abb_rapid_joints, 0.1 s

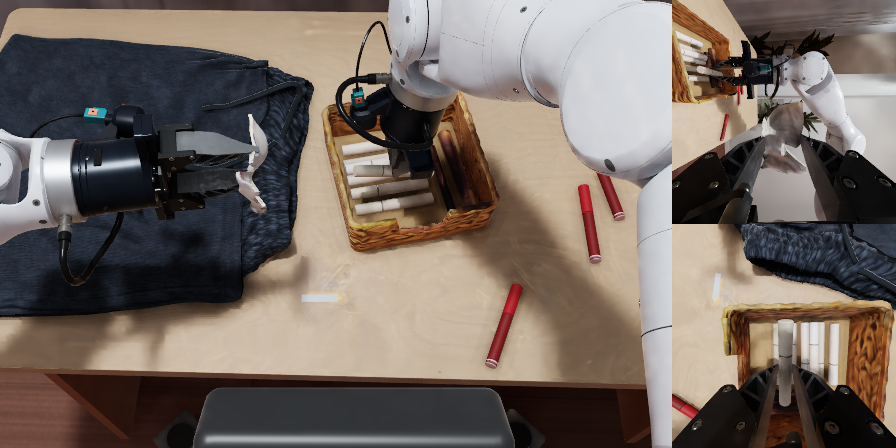R joints 11 -88 -62 -54 71 8 53, 514 -60 83, -2 13 -99, 99 17 1, 14. L joints 23 -19 2 -97 -141 48 -31, 387 93 274, 13 -99 -8, 2 -8 100, 38. Camera 8 3 851, 48 1 -88, 0 -100 -1
T_ROB_R: MoveAbsJ [11.0,-87.6,-62.2,-53.5,70.6,7.9,52.5], vmax, fine, tool0;
T_ROB_R: g_MoveTo 14.0;
T_ROB_L: MoveAbsJ [23.1,-18.6,2.5,-97.2,-140.8,48.2,-31.3], vmax, fine, tool0;
T_ROB_L: g_MoveTo 38.4;

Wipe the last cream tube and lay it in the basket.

T_ROB_R: MoveAbsJ [8.8,-93.9,-64.8,-50.6,68.6,14.6,52.2], vmax, fine, tool0;
T_ROB_R: g_MoveTo 0.0;
T_ROB_L: MoveAbsJ [20.6,-18.7,5.4,-97.0,-140.9,47.7,-32.2], vmax, fine, tool0;
T_ROB_L: g_MoveTo 0.0;
